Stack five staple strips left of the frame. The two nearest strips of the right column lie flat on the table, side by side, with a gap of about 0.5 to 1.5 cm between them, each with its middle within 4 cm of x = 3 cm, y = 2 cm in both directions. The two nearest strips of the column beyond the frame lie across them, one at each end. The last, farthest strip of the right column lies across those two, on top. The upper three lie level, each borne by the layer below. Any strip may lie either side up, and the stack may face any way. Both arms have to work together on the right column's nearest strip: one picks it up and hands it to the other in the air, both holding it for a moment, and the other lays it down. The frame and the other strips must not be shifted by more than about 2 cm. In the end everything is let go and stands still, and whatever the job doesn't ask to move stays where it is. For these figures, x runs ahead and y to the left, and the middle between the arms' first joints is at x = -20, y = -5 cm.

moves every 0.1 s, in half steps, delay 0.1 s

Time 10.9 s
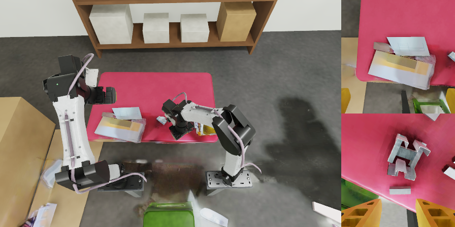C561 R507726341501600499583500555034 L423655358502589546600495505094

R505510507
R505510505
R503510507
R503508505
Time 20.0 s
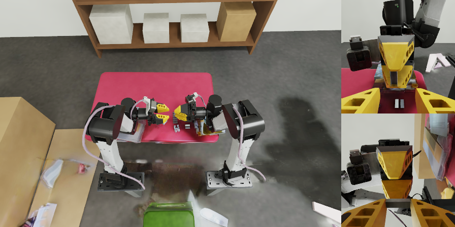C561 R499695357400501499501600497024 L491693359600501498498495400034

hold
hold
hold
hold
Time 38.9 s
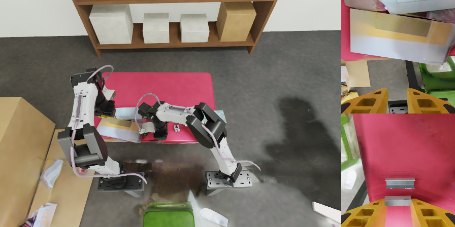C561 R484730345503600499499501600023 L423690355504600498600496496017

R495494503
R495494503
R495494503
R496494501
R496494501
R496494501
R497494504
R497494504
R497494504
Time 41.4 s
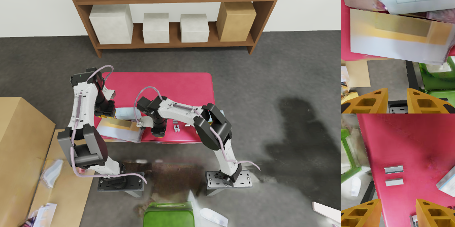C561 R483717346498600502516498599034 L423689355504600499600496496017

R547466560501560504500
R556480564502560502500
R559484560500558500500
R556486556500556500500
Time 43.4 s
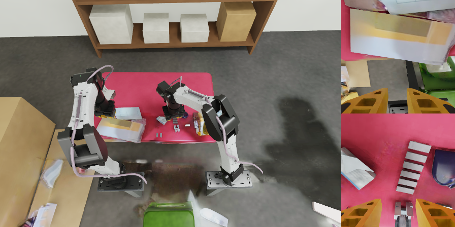C561 R496722363497600504598502521034 L423689355504600499600496496017

R517546483487540492500
R515544482489526492500
R515540482491514492500
R515538482491508492500
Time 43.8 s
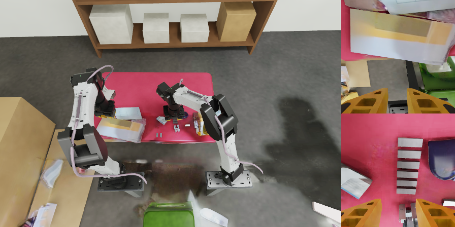C561 R496723363498600503600502505034 L423689355504600499600496496017

R517536485491504492500
R516534487491504492500
R515534484491502492500
R515534484491502492500
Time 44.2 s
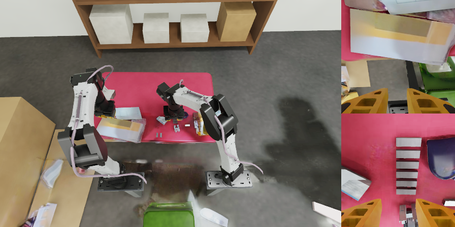C561 R496724363499600502600501504034 L423689355504600499600496496017

R512528486493502495500
R507516493
R502504498
hold
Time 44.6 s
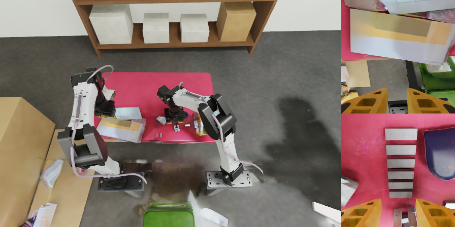C561 R497727361501600499600499503034 L423689355504600499600496496017

hold
R504508501498500500500
R510516504496502497500
R512522500495502495500
R512524500495502495500
R512520500495502495500
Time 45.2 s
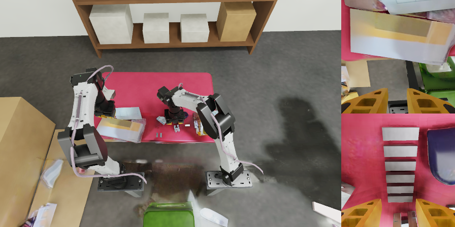C561 R498730360503600497600497503034 L423689355504600499600496496017

R512518500495502495500
R512520500495502495500
R512524500495502495500
R512524498495502495493
R512526498493502495493
R514526498493502493481
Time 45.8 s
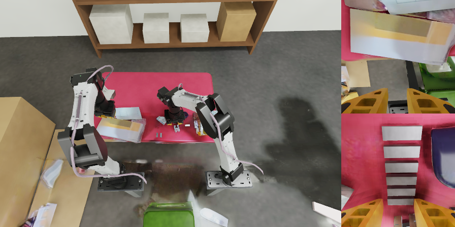C561 R497730360501600496600499503028 L423689355504600499600496496017

R519526497493502491484
R520522499495502491489
R518520501497502491489
R515494507503502496489
R510470512508502501490
R508454515512502504490
R505436519517502507490
R498404512515500507490
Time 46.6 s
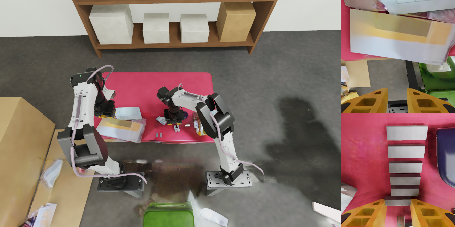C561 R497728360500600496600501503023 L423689355504600499600496496017

R491380503512500504490
R465394488512500504490
R438414482517502507490
R433434465513500506490
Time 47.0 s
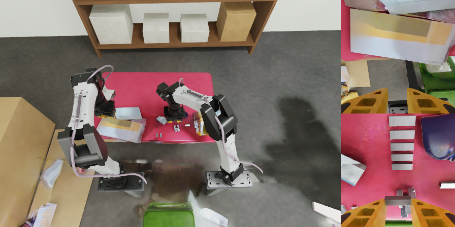C561 R494719357500600496600500503024 L423689355504600499600496496017

R432448456512502504490
R434452459512506504490
R434456459512506504490
R439480466510506504490
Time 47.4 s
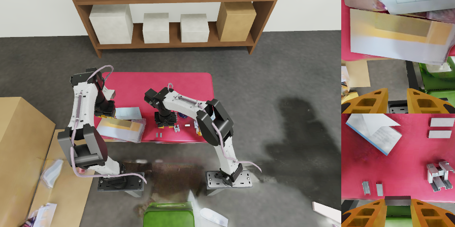C561 R482716346501600497600500504024 L423689355504600499600496496017

R449502475508506501490
R464512486506506499490
R474522500506506501490
R482522509506504501490
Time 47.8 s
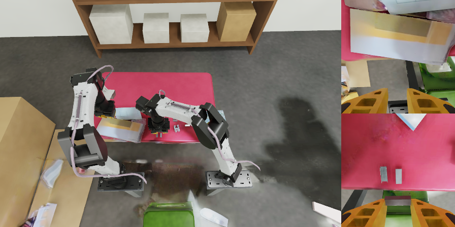C561 R477720342501600497600499502024 L423689355504600499600496496017

R492522509
R499522504
R504522503
R504520503
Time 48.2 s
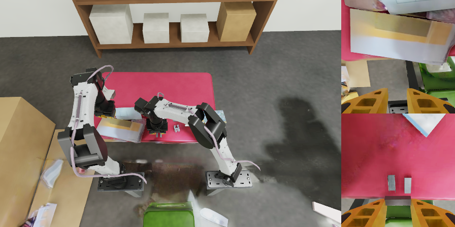C561 R476723343499600498600501500024 L423689355504600499600496496017

R504520503
R504518503
R504518503
R504516503
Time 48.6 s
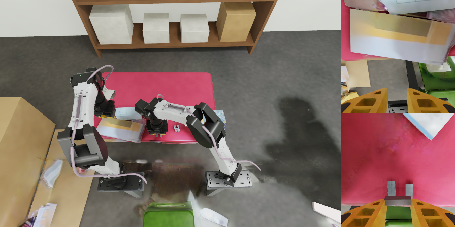C561 R475726343499600498600501500024 L423689355504600499600496496017

R504510503
R504506503
R504502503
R504502503
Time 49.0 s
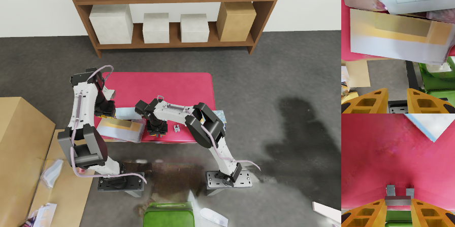C561 R476727343500600498600500500024 L423689355504600499600496496017

R504502503
R504502503
R504502503
hold
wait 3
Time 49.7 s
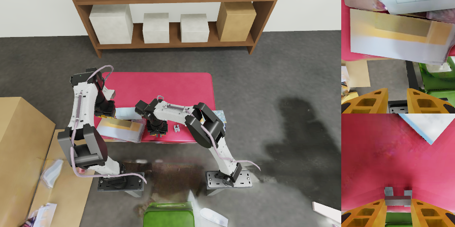C561 R476727344501600499600499501024 L423689355504600499600496496017

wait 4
R500502498
R500504498498500498490
R500504498498500498514
R498500500498500500511
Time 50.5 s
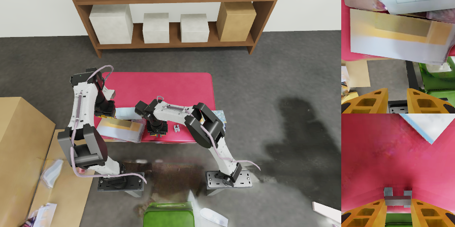C561 R476729343502600498600498501027 L423689355504600499600496496017

R498494502500500500507
R497492504
R495492503
R495492503
R493480505503500505500
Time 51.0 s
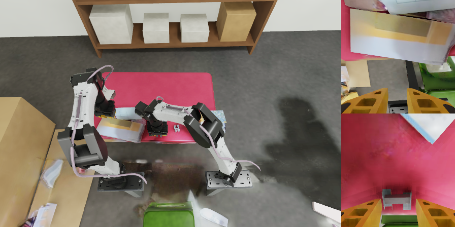C561 R476729343502600498600498501034 L423689355504600499600496496017

R489468508505500509500
R484452510508500513500
R482434513511500518500
R496406526510502516500
R512380538508502513500
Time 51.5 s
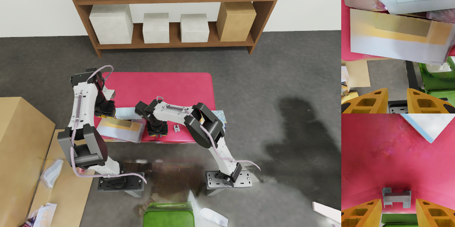C561 R477726343502600498600498501034 L423689355504600499600496496017

R527398557508502511500
R542428576508500513500
R556454578505500509500
R563466573503496507500
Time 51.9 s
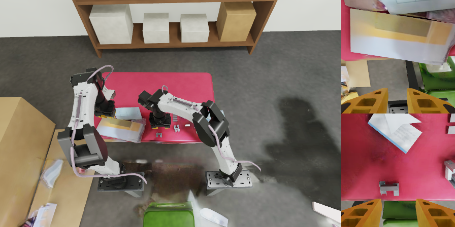C561 R483717352501600499600499498034 L423689355504600499600496496017

R559466571505494507500
R557466570505494507500
R553486561503494505500
R544504554503492505500
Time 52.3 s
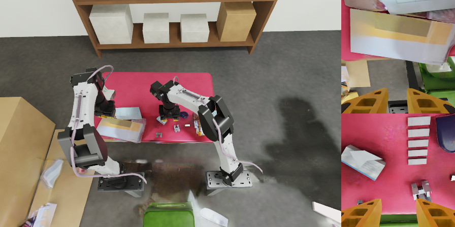C561 R493716361501600498600499498034 L423689355504600499600496496017

R533512536503492505500
R519526517502492502500
R514538498496494497500
R512542490494496497500
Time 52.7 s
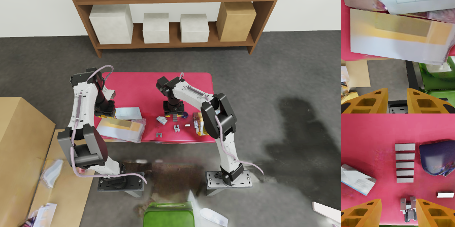C561 R496719365500600500600500501034 L423689355504600499600496496017

R510538491496496497500
R510534489
R510530491
R509528493
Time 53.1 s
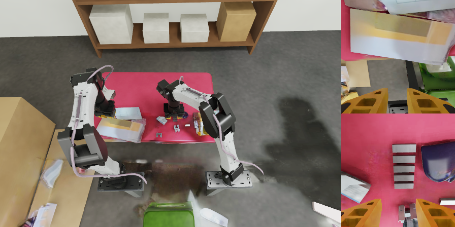C561 R496723365500600500600500502034 L423689355504600499600496496017

R511528494
R511522494
R511522492
R509522493
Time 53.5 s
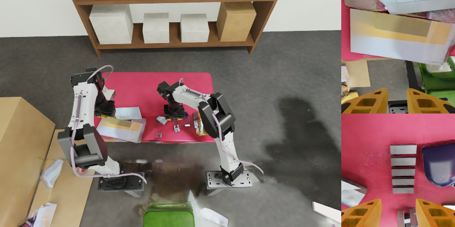C561 R496725365500600499600500501034 L423689355504600499600496496017

R509520493
R509516493
R509512493
R509512495
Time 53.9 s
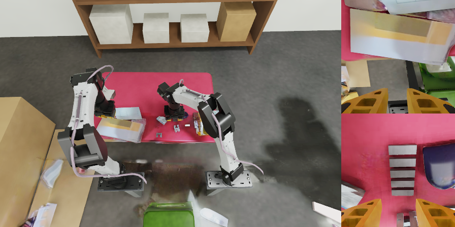C561 R497726364500600499600500501034 L423689355504600499600496496017

R507512495
R507508497
R504504499
hold
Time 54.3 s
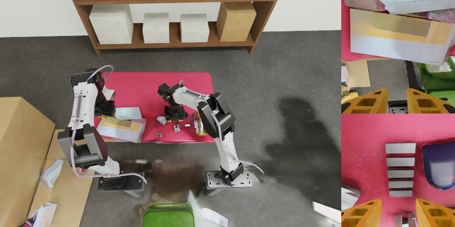C561 R497728364501600499600499502034 L423689355504600499600496496017

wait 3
R506508503498502498500
R510514504496504497500
R510520502494504497500
R510520502494504497500
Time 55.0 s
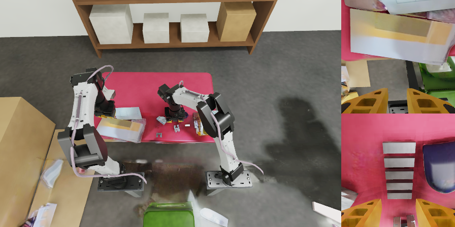C561 R498730363502600496600498503034 L423689355504600499600496496017

R508518501496504497500
R508518501496504497500
R508522499495504495500
R510524500495504495500
R510526500495504495493
R510526500493504495493
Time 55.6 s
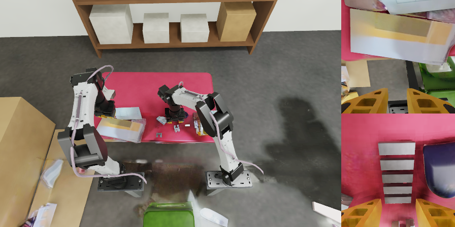C561 R498730363502600496600498503031 L423689355504600499600496496017

R512526498493504493480
R516526499495504491483
R516524501495504491489
R516520501497504491489
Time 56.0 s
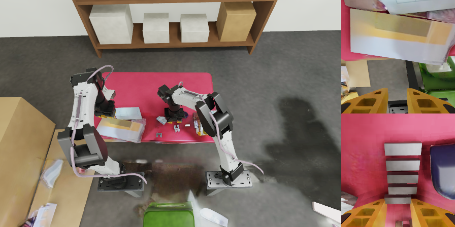C561 R497730363501600496600499503023 L423689355504600499600496496017

R513496506503504496489
R508472513508504501490
R505454517512504504490
R503436519517504507490
R494404509515504507490
R484374499511502506490
R463390480511502508490
R438412471514504511490
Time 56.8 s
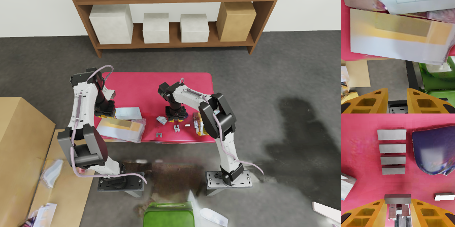C561 R498721362502600496600498502023 L423689355504600499600496496017

R430434446511504510490
R447448463509506508490
R451450466509508510490
R450450457509510510490
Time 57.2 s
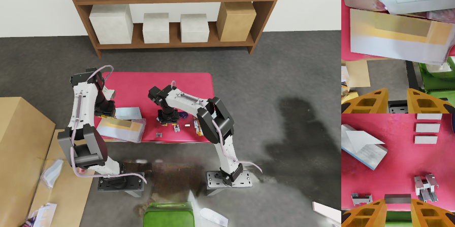C561 R489719352503600497600497504023 L423689355504600499600496496017

R440450445509508510490
R450452457507506509490
R454468460507508507490
R454478462507510509490
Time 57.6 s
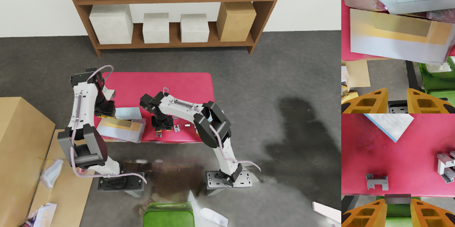C561 R483719344504600497600496505023 L423689355504600499600496496017

R455486464505510507490
R464502474503508507490
R479516490501508504490
R490526498500508502490
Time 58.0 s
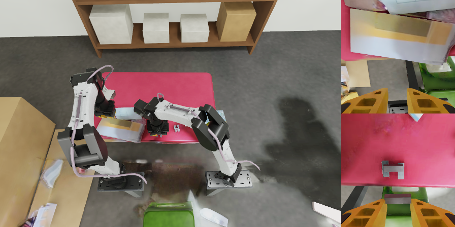C561 R477719340501600500600499503023 L423689355504600499600496496017

R499528496496506497490
R499524496
R496518497
R496516497
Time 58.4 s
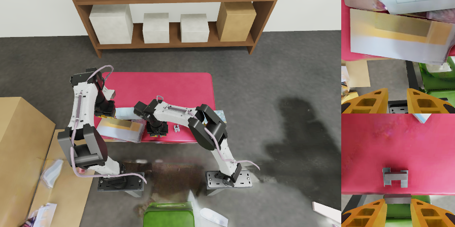C561 R477724340502600499600498502023 L423689355504600499600496496017

R497518495
R499514496
R497514495
R497514495
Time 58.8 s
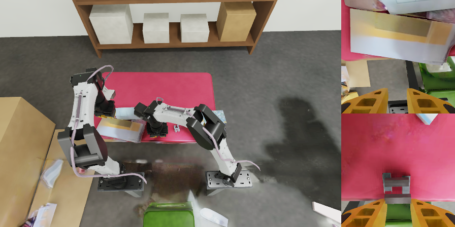C561 R476726340502600499600498502023 L423689355504600499600496496017

R497510495
R499506496
R497502495
R497500495
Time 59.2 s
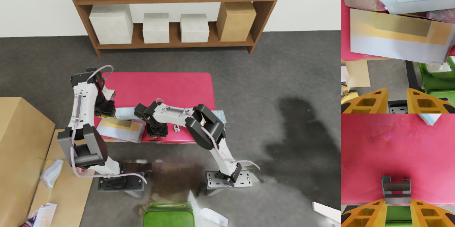C561 R476728340502600499600498501023 L423689355504600499600496496017

R497500495
R497500495
R497500495
R497500495
R499500496
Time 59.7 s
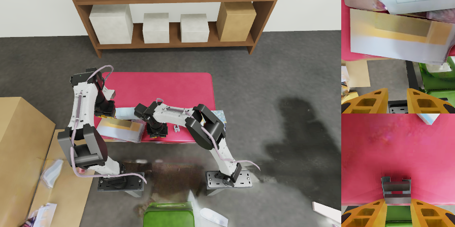C561 R476728340502600499600498500023 L423689355504600499600496496017

R498500498
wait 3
R503492494
R508484491
R506482491
R503478494
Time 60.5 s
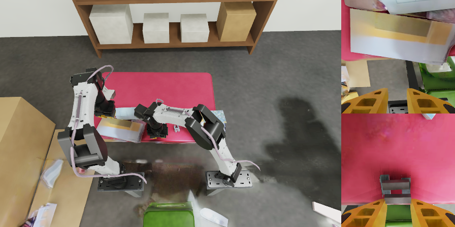C561 R477728339503600498600497500023 L423689355504600499600496496017

R498480500
R498484502
R497486504
R495490503
R495492503
R495496505
R495496503
R495496503
R495496503
R497496504
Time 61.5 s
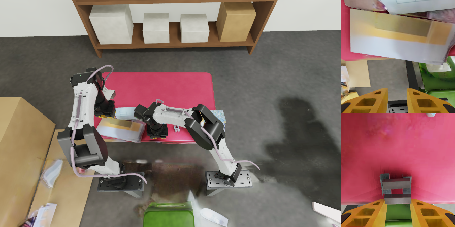C561 R477728339503600498600497500023 L423689355504600499600496496017

R497496504
R497496504
R497496504
R497496504
R497496504
R497496504
R497496504
R497496504
R498496502
R500486500
R504476499
R502476500
R500476502
R495478503
R495482505
R493486505
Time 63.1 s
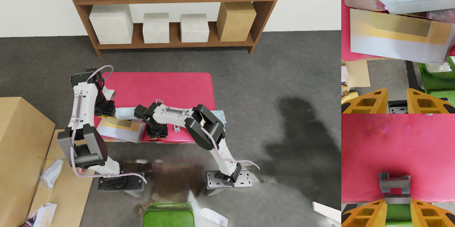C561 R476728339503600497600497500023 L423689355504600499600496496017

R493492505
R493496505
R493500505
R495500505
R495500503
R497500504
R497500504
R497500504
R497500504
R497500504
hold
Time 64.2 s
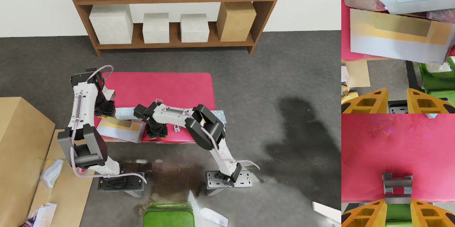C561 R476727339502600498600498500023 L423689355504600499600496496017

hold
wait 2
R500506498
R500508498
R502508498498500498514
